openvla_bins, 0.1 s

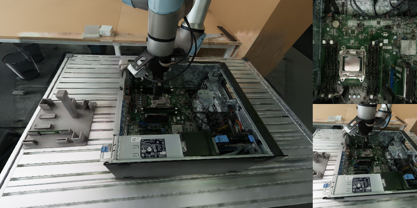R -4 -49 533, -9 63 77, 7 78 -62, 66. Camera 511, 8 -63 -77

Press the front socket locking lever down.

done
